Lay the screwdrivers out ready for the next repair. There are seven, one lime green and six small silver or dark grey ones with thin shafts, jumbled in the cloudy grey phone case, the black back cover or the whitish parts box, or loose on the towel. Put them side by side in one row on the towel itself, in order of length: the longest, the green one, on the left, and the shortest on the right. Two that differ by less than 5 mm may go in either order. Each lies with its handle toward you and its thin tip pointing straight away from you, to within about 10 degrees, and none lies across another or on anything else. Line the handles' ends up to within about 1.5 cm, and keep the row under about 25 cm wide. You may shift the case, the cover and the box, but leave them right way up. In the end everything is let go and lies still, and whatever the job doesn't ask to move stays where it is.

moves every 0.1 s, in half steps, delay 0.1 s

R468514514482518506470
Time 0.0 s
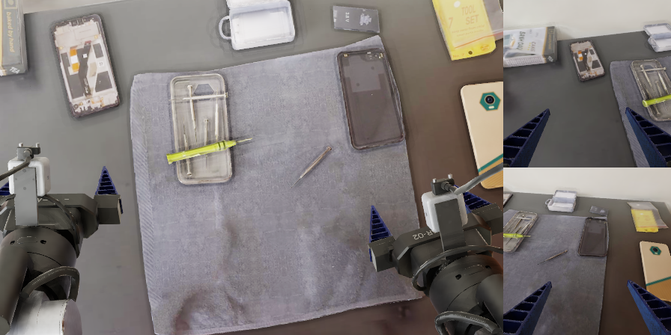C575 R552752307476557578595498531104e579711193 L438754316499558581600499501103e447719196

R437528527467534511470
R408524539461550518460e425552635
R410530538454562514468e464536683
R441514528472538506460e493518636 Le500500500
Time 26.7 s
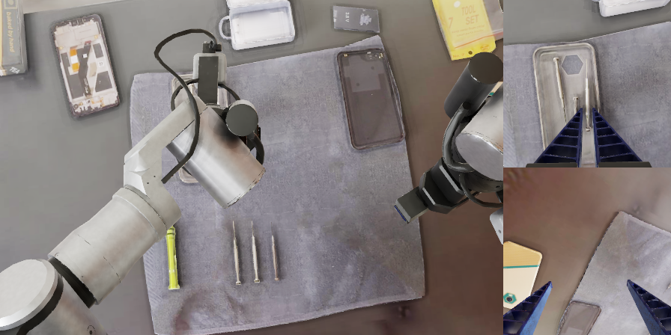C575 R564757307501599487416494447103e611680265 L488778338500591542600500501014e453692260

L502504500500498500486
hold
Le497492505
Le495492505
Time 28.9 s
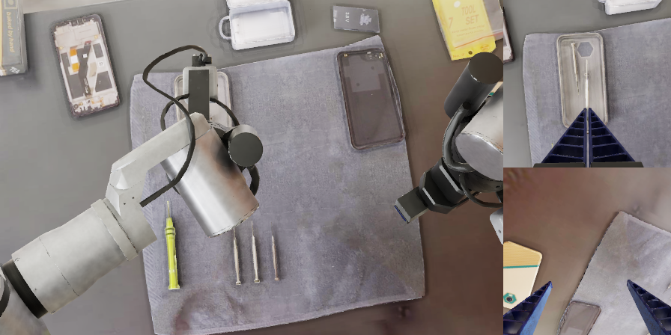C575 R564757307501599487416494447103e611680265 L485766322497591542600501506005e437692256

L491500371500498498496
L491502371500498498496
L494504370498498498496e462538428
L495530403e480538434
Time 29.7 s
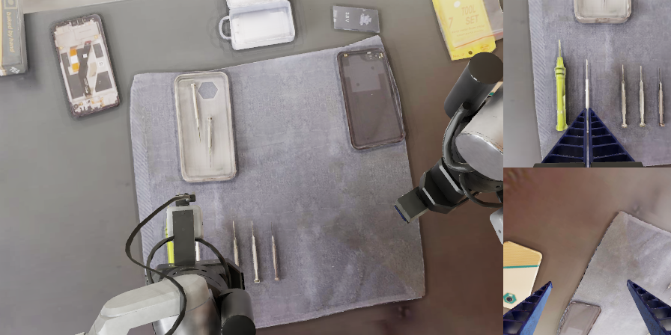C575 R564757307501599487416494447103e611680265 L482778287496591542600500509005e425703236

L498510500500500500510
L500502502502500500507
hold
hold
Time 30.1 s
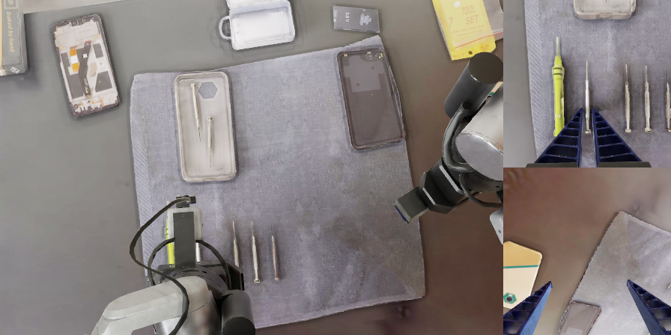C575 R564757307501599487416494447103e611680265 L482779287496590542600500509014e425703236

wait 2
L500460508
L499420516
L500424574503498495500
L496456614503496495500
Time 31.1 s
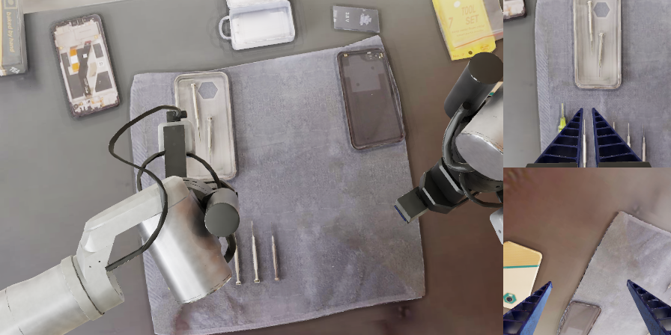C575 R564757307501599487416494447103e611680265 L480767318499591542599496511014e432695250

L489500627501492494500
L486504620503494497500
L488522583
L492534556
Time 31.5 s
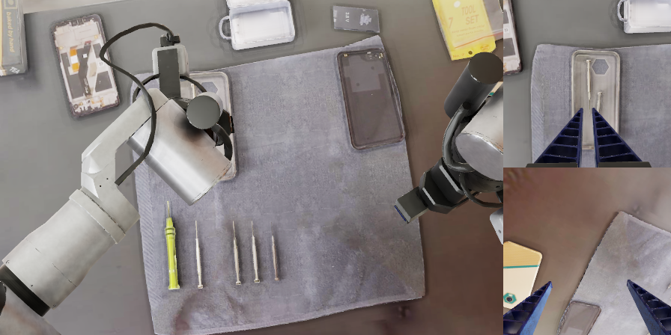C575 R564757307501599487416494447103e611680265 L479769341500590543599493513014e443692258

L492524525
L494502511
L499494506
L501494504
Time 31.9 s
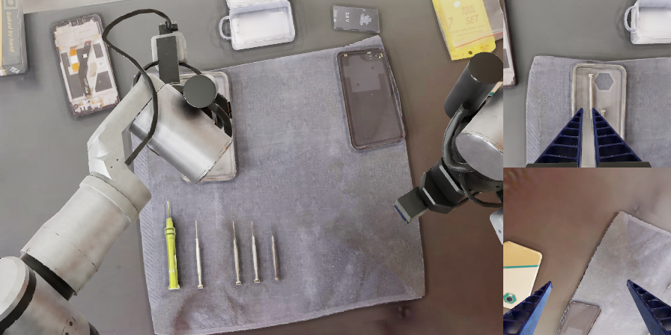C575 R564757307501599487416494447103e611680265 L478773343499591542599494514014e448690261

L501494504
L501496504
L501496504
L501496504
L501496504
L501496504
L501496504
L502496502
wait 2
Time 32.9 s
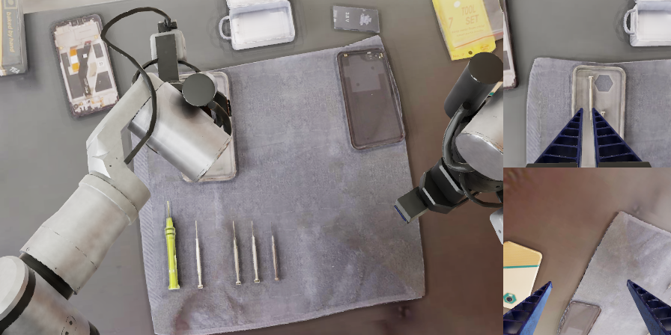C575 R564757307501599487416494447103e611680265 L478772344500590543599494514014e450690261

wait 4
L504512509498502498500
L509526516
L502526517
L497522512
L494516507
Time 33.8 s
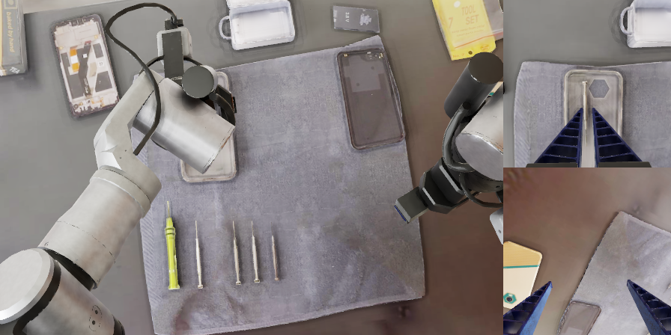C575 R564757307501599487416494447103e611680265 L480777347501591542599492513014e455688262

L497512503
L497506503500500500486
L498504502500500500486
hold
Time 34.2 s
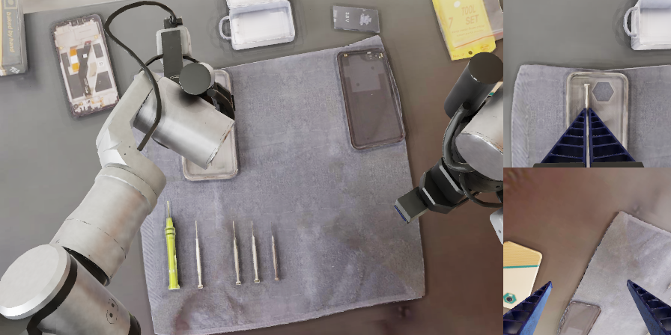C575 R564757307501599487416494447103e611680265 L479778348501591542599492513005e458688263

hold
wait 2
L500484498
L500468498
L503448486494478490496
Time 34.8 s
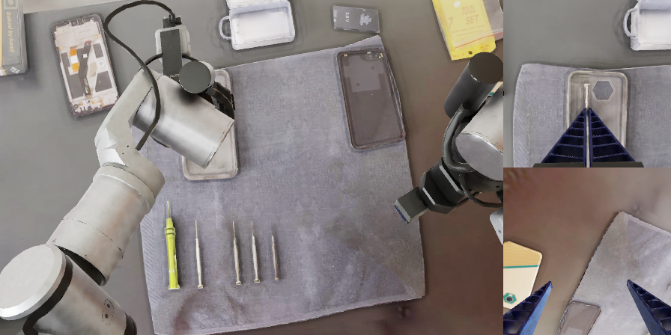C575 R564757307501599487416494447103e611680265 L479775348501591542599492514005e456688263

L507436469486456481496
L512454454481438473496
L516482438478424471496
L511498431473418474496
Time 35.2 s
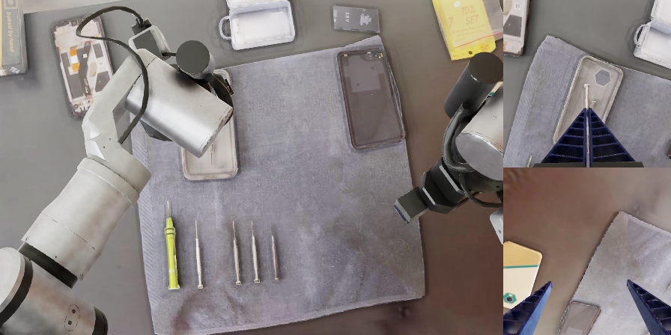C575 R564757307501599487416494447103e611680265 L481767337501596529579481559005e450688262

L509498439475416476496
L513500441476416480496
L513502441474418486496
L512500443473416490496
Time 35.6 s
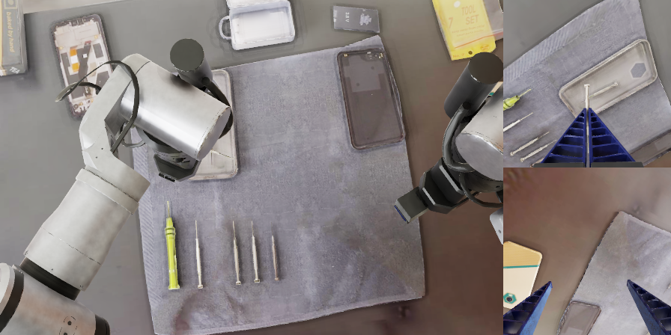C575 R564757307501599487416494447103e611680265 L483767324502599511524489596005e450691260

L510500445473414492496e504502499
L510500445474414498496e502500500
L504500446472416504496
L510498443472416506496
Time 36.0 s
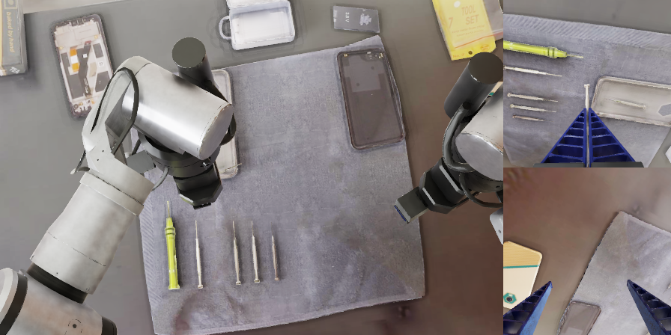C575 R564757307501599487416494447103e611680265 L485766312503600492459508591005e452693259

L508500442471414510496
L509502439472416514496
L510502437471416518496e507504497
L511506433471418522496e505504497
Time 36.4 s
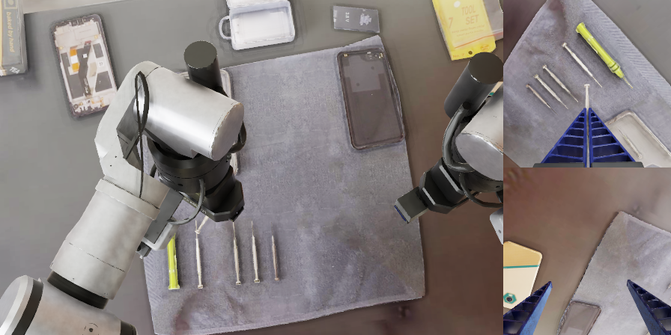C575 R564757307501599487416494447103e611680265 L488766300505596473411517543005e456695258

L505510431471422529496
L508534444476438524496
L507554460481450520496
L501556478489472512496
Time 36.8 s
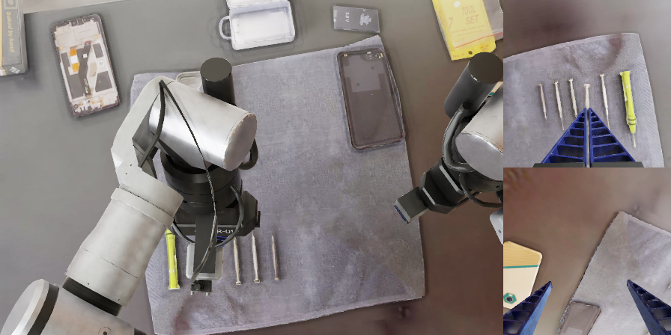C575 R564757307501599487416494447103e611680265 L489773288504591459400502493005e459696257

L500546492497494503496e506486511
L496526499500500502514e495484513
L487510501501502504510
L494502501500500502506
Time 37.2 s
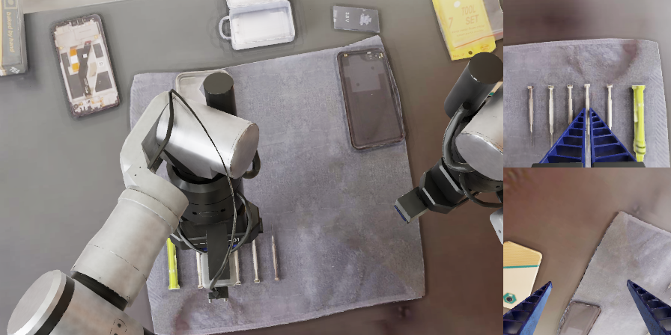C575 R564757307501599487416494447103e611680265 L489778288505591458401501490014e460694258

hold
hold
hold
hold
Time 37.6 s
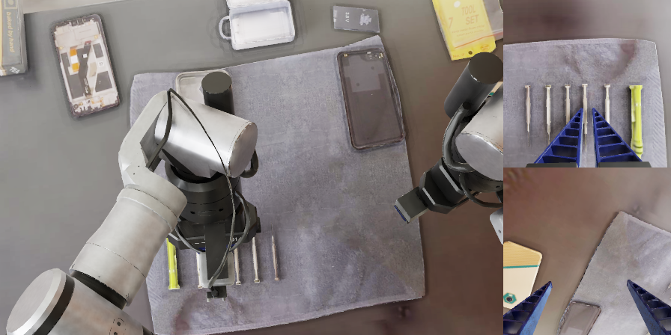C575 R564757307501599487416494447103e611680265 L489778288505591458401500490014e459694258

L500462510506502499500
L498420520512502501500
L493436570531504501500
L491468615543506499500
L486486632551506503500e475470521
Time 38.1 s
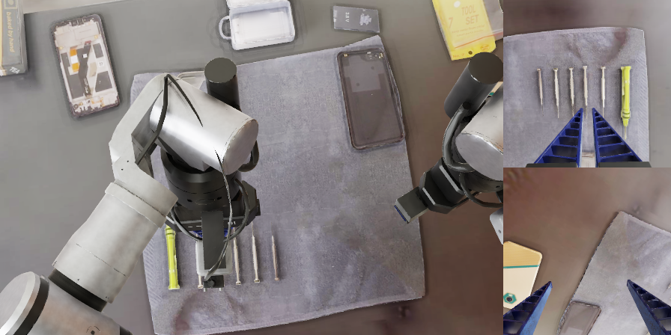C575 R564757307501599487416494447103e611680265 L487767301503597476400502492014e454693259

L487494634552506505500e474476515
L483502623548506506500
L485506614540504505500
L485528577526502504500
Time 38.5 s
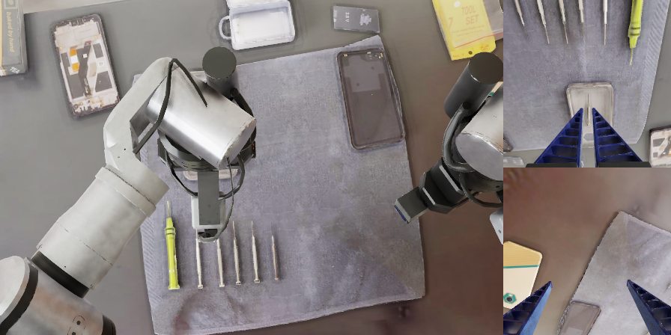C575 R564757307501599487416494447103e611680265 L485767328500599511400501496014e452690261

L493544543516502501500
L495532515
L494512501
hold
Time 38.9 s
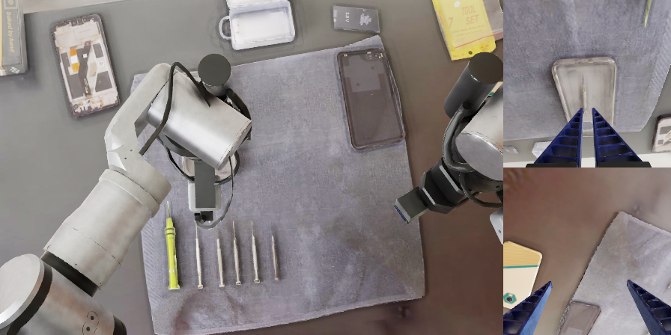C575 R564757307501599487416494447103e611680265 L484773334500598518400501497014e455690262

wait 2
L506514510500498502500
L512526519
L505526513
L495522505
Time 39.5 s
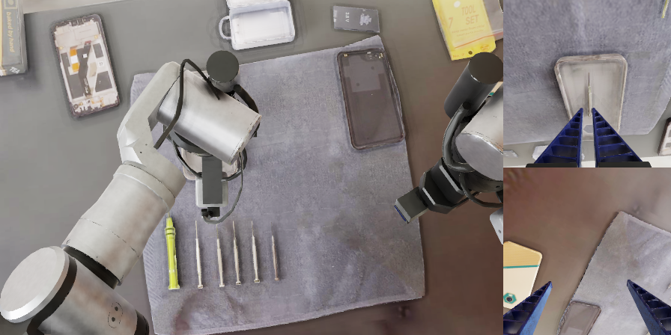C575 R564757307501599487416494447103e611680265 L486777336499598518400500497014e461688263

L495516503
L500508502
L498504502498496500486
L500504500498498500486e509488506
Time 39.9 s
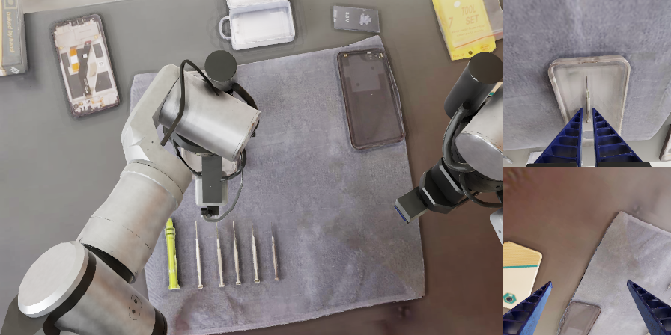C575 R564757307501599487416494447103e611680265 L486779337499598518400499497005e465686264

L497504497
L494502499
L495502497
L495504497
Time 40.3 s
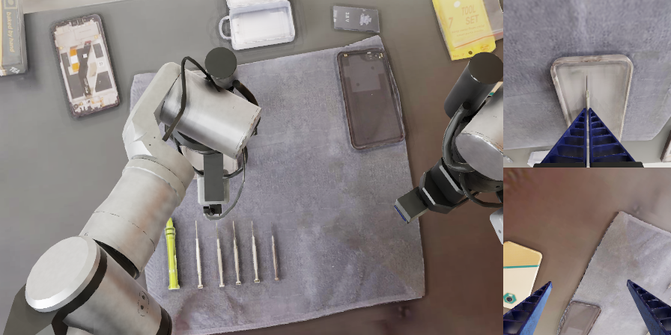C575 R564757307501599487416494447103e611680265 L486779337499598518400500496005e466684265

L497504497
L497504497
L497502497
L497502497
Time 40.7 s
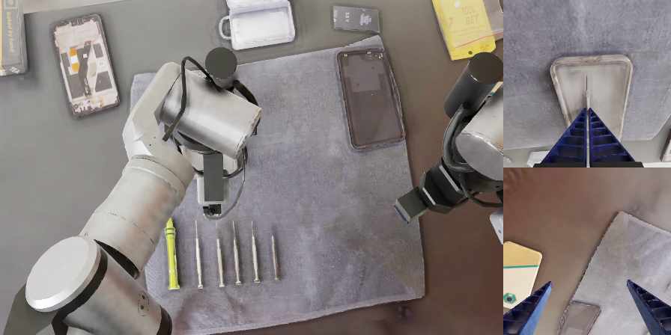C575 R564757307501599487416494447103e611680265 L486779337499598518400500496005e465684265

L497486497
L497470497
L509446488497530503496
L521432472495558505496
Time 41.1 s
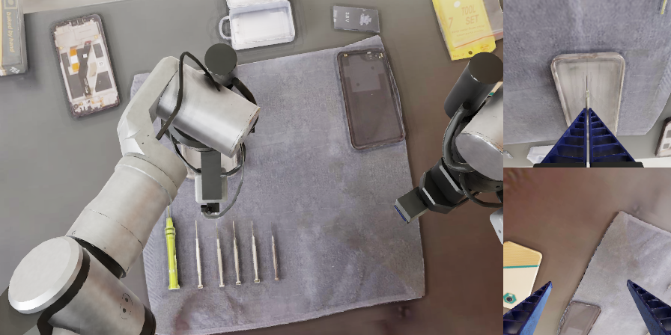C575 R564757307501599487416494447103e611680265 L486773335499599516400498504005e460685264

L532456456493580505496
L541484441492596507496
L538498437492598507496
L533500442493596505496
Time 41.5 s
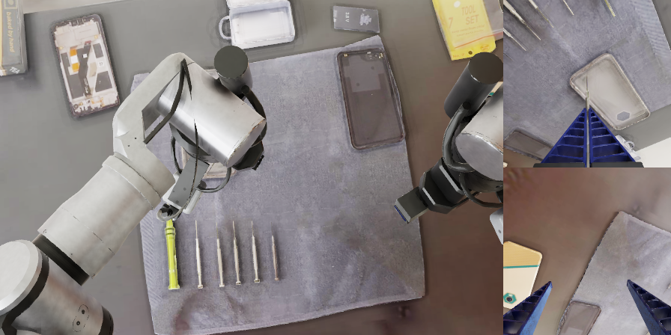C575 R564757307501599487416494447103e611680265 L494766325504599510425496566005e452686264

L530502445493596503496
L530500447494596501496
L529498451496596499496
L529498451497596497496
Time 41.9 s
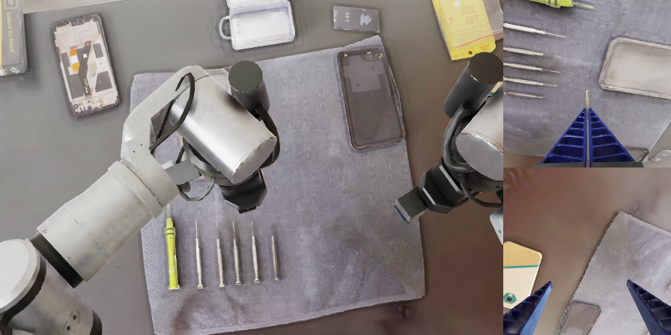C575 R564757307501599487416494447103e611680265 L500767313508600501489500599005e450685264

L527500451497596493496
L530500449500596492496
L532500448500596492496
L534498446500596490496
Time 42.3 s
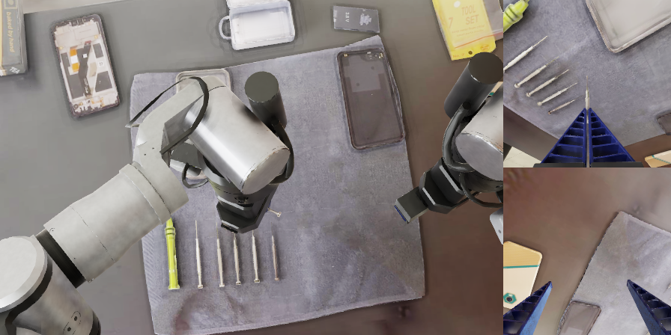C575 R564757307501599487416494447103e611680265 L507767303512599493559499581005e451685264

L537502443501594486496
L536506438501594486496
L532528446503582486496
L526550457503568486496
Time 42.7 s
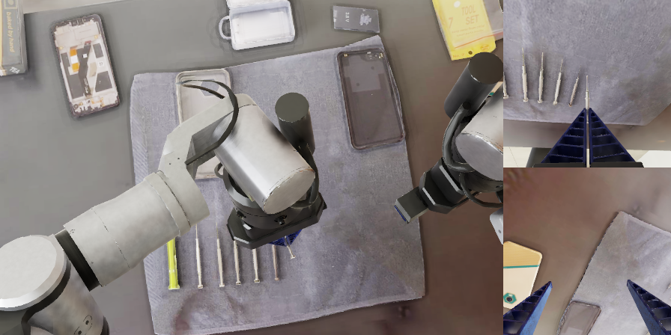C575 R564757307501599487416494447103e611680265 L515769291515598486596488524005e455686264

L509558475499534494496
L500554492
L494530499500500502514
L495512497500500502510
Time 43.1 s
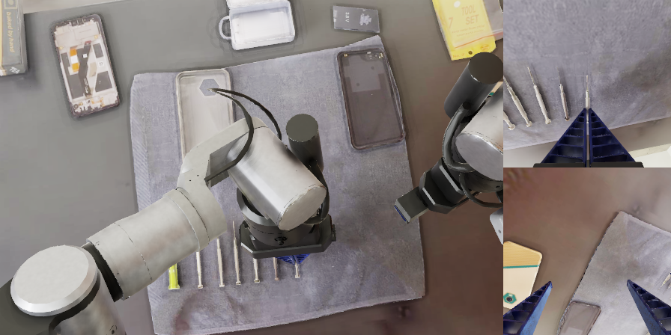C575 R564757307501599487416494447103e611680265 L516779288515597484599486510007e459689262

L498504500500500500506
hold
hold
hold
